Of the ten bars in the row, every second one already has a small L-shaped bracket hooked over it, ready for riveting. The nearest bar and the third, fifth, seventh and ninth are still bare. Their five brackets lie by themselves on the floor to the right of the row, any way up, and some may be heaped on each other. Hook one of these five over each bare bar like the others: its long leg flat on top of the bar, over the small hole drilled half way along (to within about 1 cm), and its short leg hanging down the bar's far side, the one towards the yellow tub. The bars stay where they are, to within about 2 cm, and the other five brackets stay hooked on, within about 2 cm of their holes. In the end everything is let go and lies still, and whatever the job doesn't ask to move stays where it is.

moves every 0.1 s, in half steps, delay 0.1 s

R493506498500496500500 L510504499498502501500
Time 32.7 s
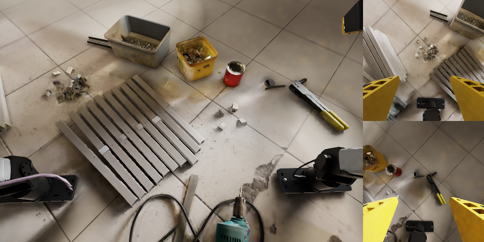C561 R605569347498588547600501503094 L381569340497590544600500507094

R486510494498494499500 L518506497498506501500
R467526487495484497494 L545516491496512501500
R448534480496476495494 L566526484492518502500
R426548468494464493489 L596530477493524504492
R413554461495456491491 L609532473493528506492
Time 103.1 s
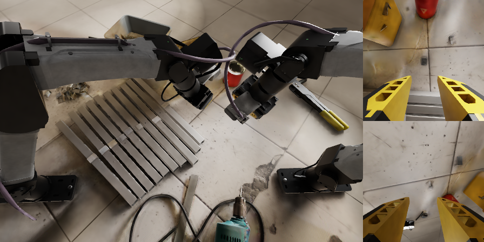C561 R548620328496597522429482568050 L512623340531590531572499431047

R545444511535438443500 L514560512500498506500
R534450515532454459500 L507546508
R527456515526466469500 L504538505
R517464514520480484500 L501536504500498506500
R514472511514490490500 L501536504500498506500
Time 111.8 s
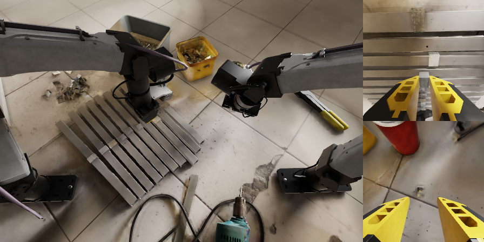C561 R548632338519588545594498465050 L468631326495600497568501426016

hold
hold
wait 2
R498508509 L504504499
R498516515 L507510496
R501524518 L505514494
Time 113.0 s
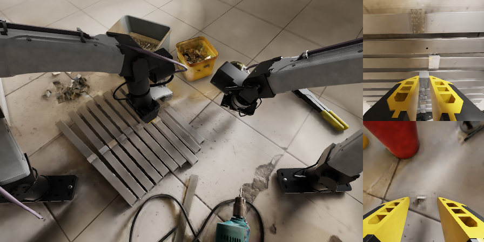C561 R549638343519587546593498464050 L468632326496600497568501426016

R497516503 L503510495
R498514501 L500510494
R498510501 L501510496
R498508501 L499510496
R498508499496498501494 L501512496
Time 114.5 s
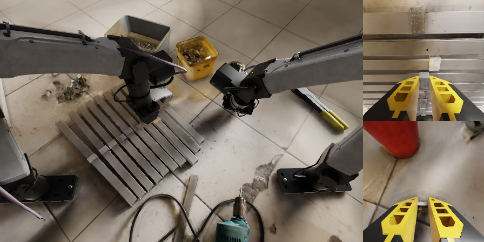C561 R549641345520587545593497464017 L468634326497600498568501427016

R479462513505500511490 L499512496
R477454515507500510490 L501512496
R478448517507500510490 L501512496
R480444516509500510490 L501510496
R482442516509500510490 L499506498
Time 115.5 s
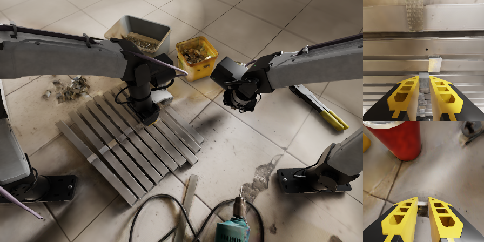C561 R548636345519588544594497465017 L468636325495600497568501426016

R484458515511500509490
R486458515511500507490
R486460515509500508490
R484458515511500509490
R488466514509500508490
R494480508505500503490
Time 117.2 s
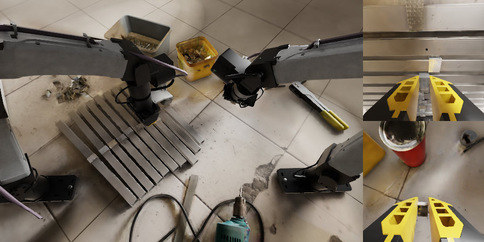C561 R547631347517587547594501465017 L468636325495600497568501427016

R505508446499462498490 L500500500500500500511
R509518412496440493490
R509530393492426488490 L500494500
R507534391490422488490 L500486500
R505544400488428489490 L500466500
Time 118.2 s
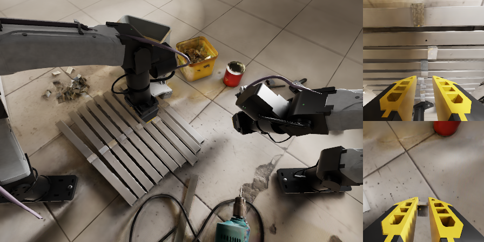C561 R547634323486585551596499528017 L468624325491599494568501427028

R509542468490482495490 L530414529508500491500
R509538474490488495490 L521446523507500494500
R508534479491492497490 L510478514
R511534480491494497490 L505488511
R512534478490496495528 L503492510
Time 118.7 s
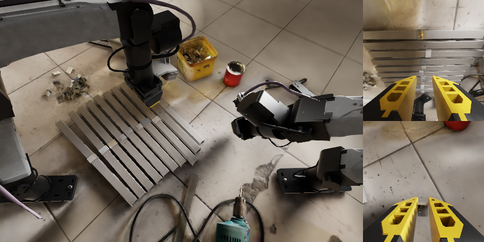C561 R546636322483585550594498535017 L472611328495600497568501427028

R515532479490496495528 L502490508
R513532479490496495521 L502490508
R513532479490496495500 L502490508
R509526483493496496500 L502492506
R505516488495498497500 L501496504
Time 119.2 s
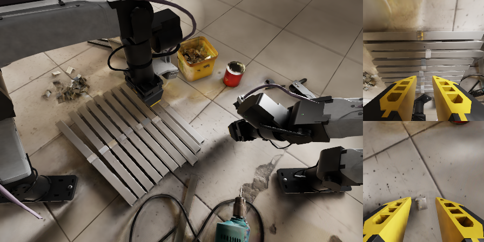C561 R547638320483586548593498536043 L473610328496600497568501427028

R502508493
R501504498
R492492502501500504500
R486478508504500507500
R482456510505500509500
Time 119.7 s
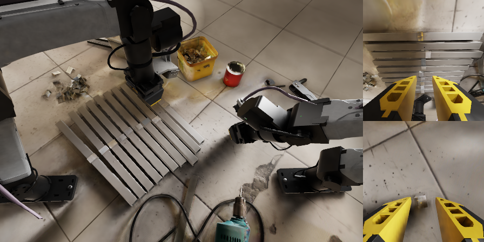C561 R548640319484587546593498537043 L473610328496600497568501427028

R477434513505500511500
R480408531504504507500
R485392546504506501500
R491422540471504488500
R495454531440500481500
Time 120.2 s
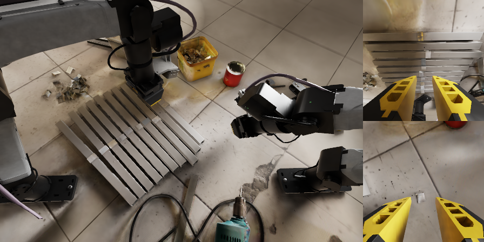C561 R549631320489590542593494536043 L473610328496600497568501427028

R489482520416498477500
R484490509406496480500
R477488507404496485505
R475490508407500488505
R473506506434500497500
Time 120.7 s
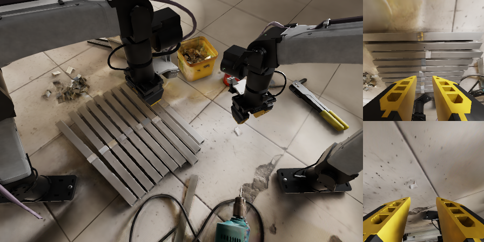C561 R552628322516598487592490537046 L473610328496600497568501427028

R472520504462500505500
R479516498482500510500
R485508500492502509500
R489500503498502507500
R493500506
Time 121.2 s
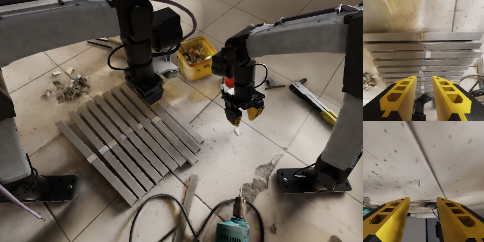C561 R549632321520588458592498539048 L473610328496600497568501426028

R495498506
R497498505
R497498505
R497498505
R497498505
R497498505
R497498505
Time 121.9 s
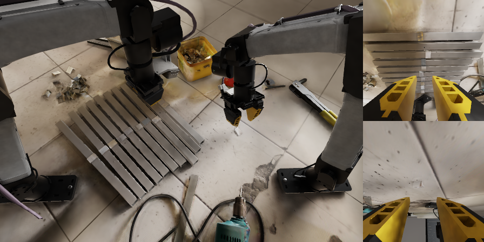C561 R549632320519589457592499539048 L473610328496600497568501426028

R497498505
R497498505
R499498504
hold
hold
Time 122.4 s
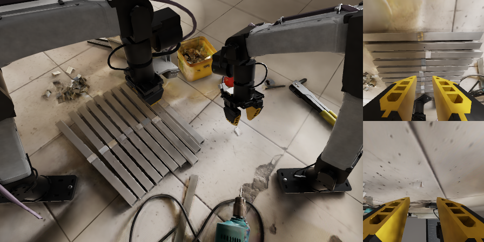C561 R549632321518589457592500538048 L473610329496600497568501426028

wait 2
R496504499499488498500
R492508500499476498500
R488512502499464498500
R487514500501458498500
R494508500503466497500
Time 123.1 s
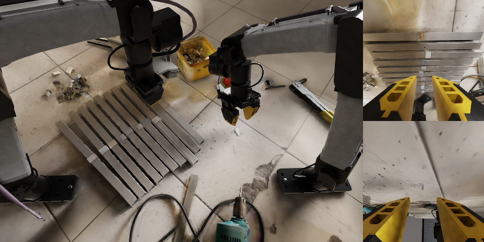C561 R547634322520588458589502546048 L473610329496600497568501426028

R500504500503478497500
R503510497503488497500
R502520491503492497500
R504528486503494497500
R510532476501494496500
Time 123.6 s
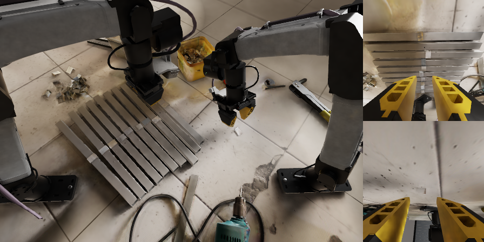C561 R545636323523589461584502554048 L473610329496600497568501426028

R515530473498496492500
R513524475498496492500
R512520478498498494500
R512520478498498494500
R513516479498498492500
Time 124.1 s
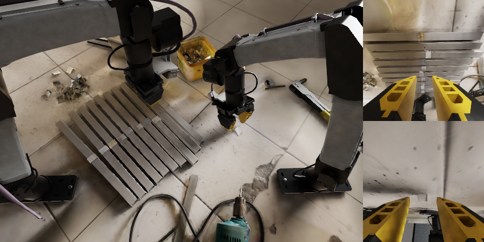C561 R545639321523590462583502555048 L473610329496600497568501426028

R511514480500496492500
R509512483500496494494
R511512482500498494494
R511510482498498494490
R512510484498498494493
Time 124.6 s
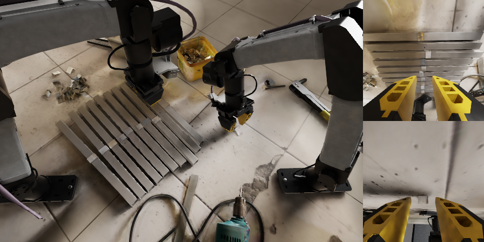C561 R546640320523589462583502556041 L473610329496600497568501426028

R510508484500498494500
R511508486500498494500
R507506489
R505502494
R504500499501500498464
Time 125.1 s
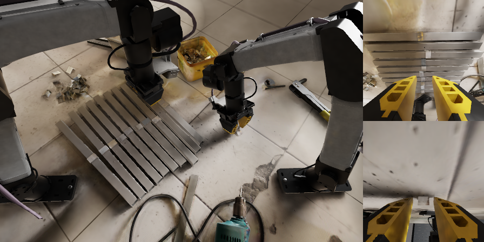C561 R546642318525589461583501556037 L473610329496600497568501426028

R502500499501500498464
R501498502502500499484
R500498500500500500484
R500498500500500500484
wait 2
R495494506502500501490
R492490509504500505490
R487480512506500507490
R484468515507500508490
R484450515507500508490
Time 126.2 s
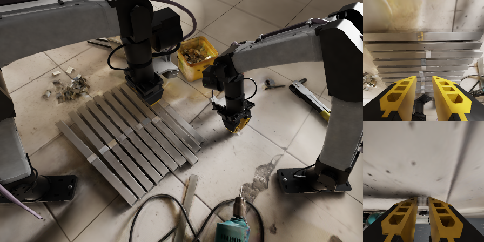C561 R547642318526589461583500556017 L473610329496600497568501426028

R482434518509500510490
R480442518510500512490
R480460518510500512490
R484474515507500508490
R487480512506500507490
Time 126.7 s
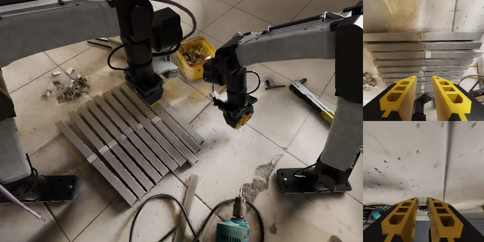C561 R546636319526589462583500556017 L473610329496600497568501426028

R487480512506500507490
R487480512507500508490
R488482510506500507490
R493486506504500505490
R497494503
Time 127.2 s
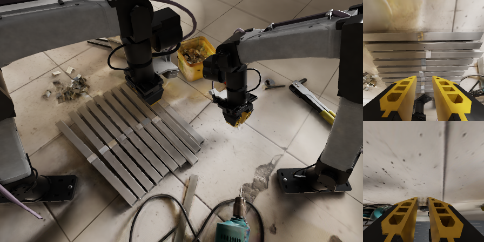C561 R545634320524590464583501556017 L473610329496600497568501426028

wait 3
R495500504504496507490 L504502501501504498500
R492500507506494513490 L509504502503510495500
R480500516516484533490 L516512506505522488505
R475502520522476546490 L525518507507532481505
R473502521526466557490 L528526504507548475508
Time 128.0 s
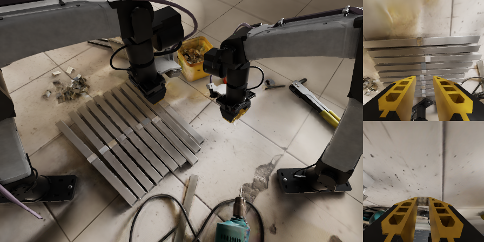C561 R541632324512596475580505560017 L476611331501600501564500423031

R470504519528460565490 L535522504510558466506
R471506521529456569490 L540514502513568459508
R472508517528454571490 L543508497512574457506
R469510514528450571490 L541506492511572459507
R465512508528448571490 L538508487510570464505
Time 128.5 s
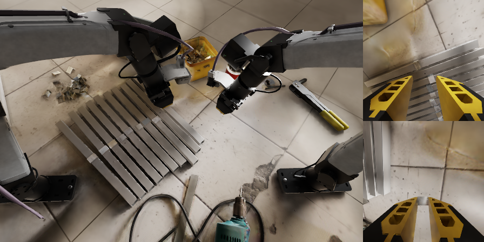C561 R531630335466594504557517580017 L485620337524597508534499406044

R464512505528448571490 L528500481506556471500
R462510499528446571490 L521492479503544476500
R467512493525448568490 L513486479501528483500
R469524488518450561490 L504486480498518488500
R479546477509456550490 L502486479497512490500
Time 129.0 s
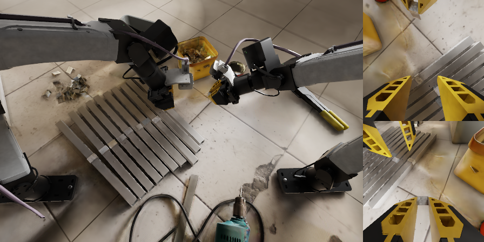C561 R520626345422561515524507597017 L490623337538592504508501400047

R484554474505460544490 L501486481498508492500
R489554472500466535490 L501486483498506492500
R495558470496472528490 L499486484498506492500
R503558470491478519490 L500484487498504492500
R509558468486484510490 L502482493498502494500
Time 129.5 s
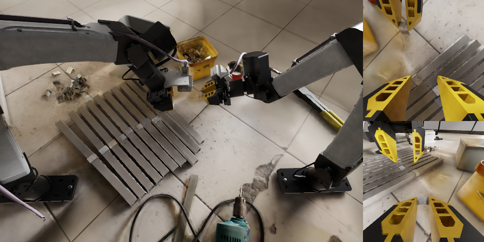C561 R514629348406533505504494600017 L490623336540592501504499400047

R514552471485490505490 L503488497
R513544475485494500490 L502496499
R516542476485496498490
R516542478485496498490
R516540478485498498490
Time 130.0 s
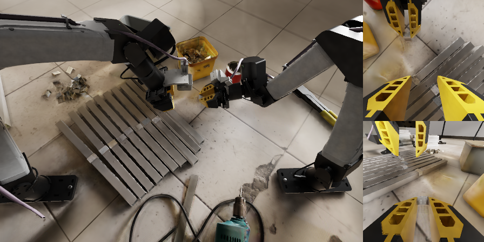C561 R513632347404529501499494600017 L491621335542591500503499400047

R517538480486498496490
R517536480486498496490
R517536480486498496490
R514530483489498497526
R509520487491498498526
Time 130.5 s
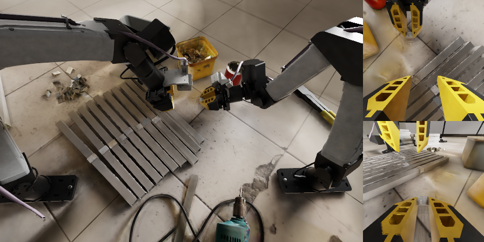C561 R514635346404530500499496600017 L490621335542591500503499400047

R502508493496498499520
hold
hold
hold
hold
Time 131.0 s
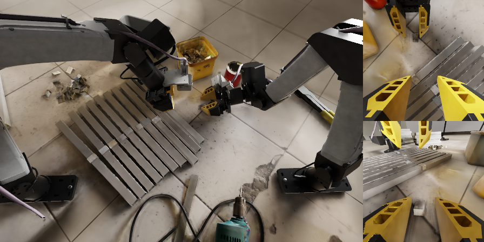C561 R515637344405530498498500600042 L490621335542591500503499400047

hold
R499490504504500501500
R498478507507502504500
R497452509510502505500
R495430512512500507500
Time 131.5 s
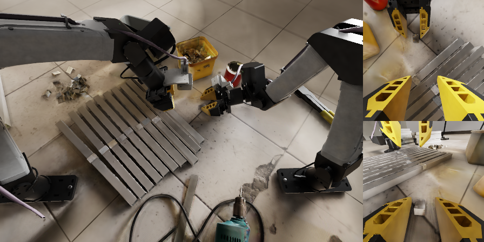C561 R515637344405530498498500600042 L491621335542591500503499400047

R498400492511496503500 L505504503
R501380475512492498500 L512506505
R513404440515494475500 L531510514
R523440411519496452500 L545522518
R532472398528498433500 L568536523
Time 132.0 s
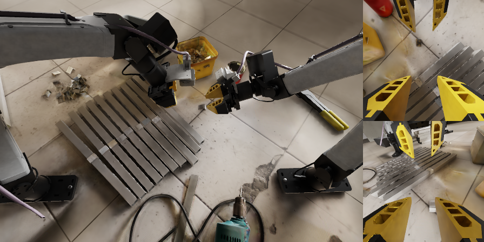C561 R519625335409541492496511599042 L494618338544590502504501400047

R543494401531500424500 L579544526495500506500
R549504419534504425500 L588552522
R550504437533506429500 L584558516
R536498468531508449500 L562562504498500507500
R519486494528510467500 L541564498498500507500
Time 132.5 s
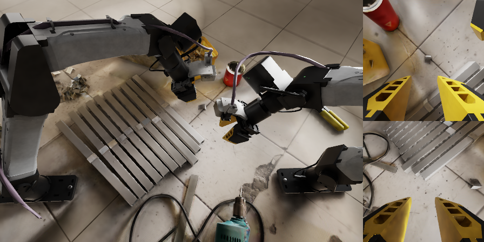C561 R529627308443581488493510599042 L510623345545590502504500400047

R501474516523510487500 L523556493498500507500
R490468524520508498500 L517546493
R486466523516506504500 L512534492
R483466520514502506500 L512528490
R482466516512500507500 L510526491
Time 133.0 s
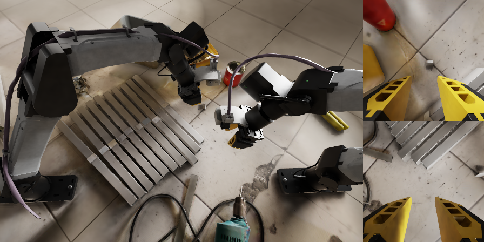C561 R533628307454589494497505600042 L513628346543590501504499400047

R482466516513500509500 L510526491
R487472512511500507500 L510528491
R493484506507500504500 L510528491
R495492504 L505524490
R496498501 L503516495
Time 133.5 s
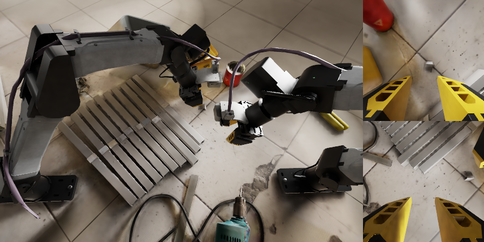C561 R531624308452587499497500600042 L514630345542591501504499400047

R499498502 L500506500
hold
hold
L504508493
L509514487
L510520478
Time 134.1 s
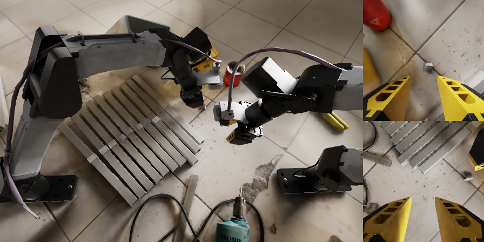C561 R531624308452588499497499600042 L515631345543590502504500400047

L508528470
L499530475495500506500
L490528482496498507500
L489534493495498506500
L491540497495498506500
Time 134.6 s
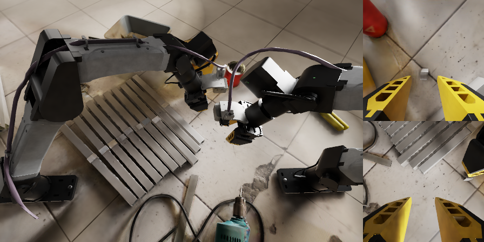C561 R530624309451587499497499600042 L518632342544590502504501400047

L493548496495500506500
L490550495494500508500
L490544495496500507500
L490536495495500506500
L493528496
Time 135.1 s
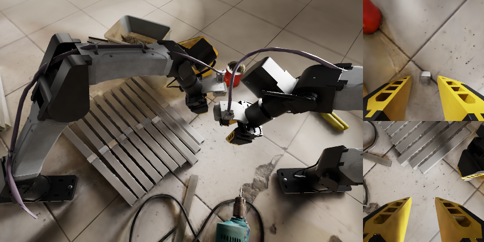C561 R530624309451587499497499600042 L519638343543590502504501400047

L492524494
L489524493
L492522494
L489520493497500505495
L489520493497500505495
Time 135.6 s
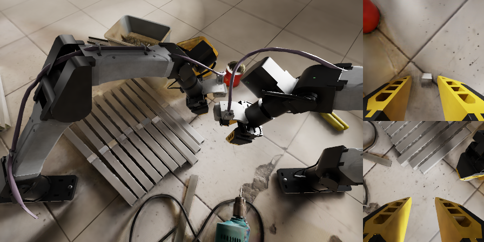C561 R530624309451587499497499600042 L520639343544590502504501400046

L489518493497500503491
L489518493497500503493
L487518491495500506500
L486518489495500506500
L489514491495500506500
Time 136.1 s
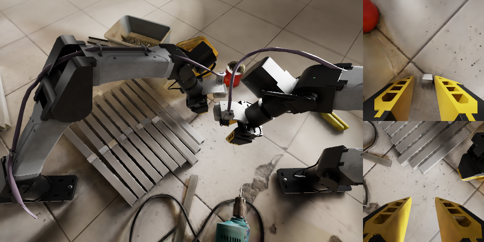C561 R530624309451587499497499600042 L520640343544590503504501400037

L491510492
L497504497498500501464
L497504497498500501464
L497504497498502501484
L497504497498502501484
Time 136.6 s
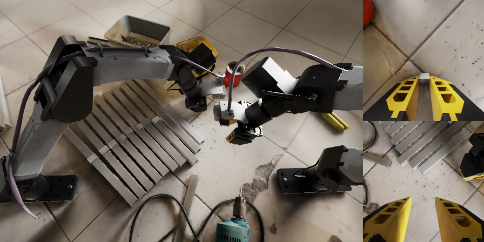C561 R530624309451587499497499600042 L519641343543590502504500400017

L497504497498502501484
L497502497
L497502497
L497496497
L497486497
L499462498
L500438500
L504402507
L511368516510500491490
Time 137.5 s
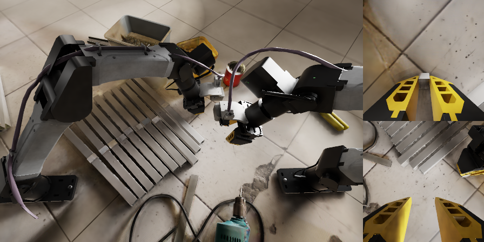C561 R530624308451587499497499600042 L515641339536593496504494400017

L498356520511484495490
L472360519509468503490
L431388514505444517490
L411402516507428523490
L391420512507420531490
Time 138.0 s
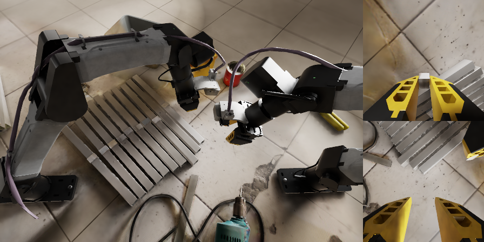C561 R530624308451587499497499600042 L505630336521598493520489403017

L376442510505414538490
L391470518508422533490
L411490525510432526490
L447498526512454513490
L476500526515474502490
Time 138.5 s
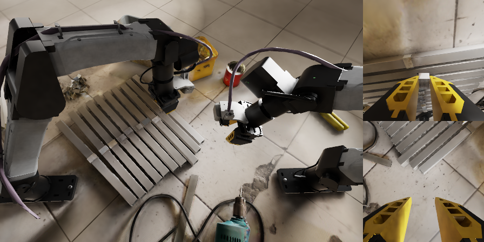C561 R530624308451587499497499600042 L484629332496600491558495419017

L495490525517486495490
L504478526518492490490
L504470526517494493490
L504470526515496493490
L504470526515496493490
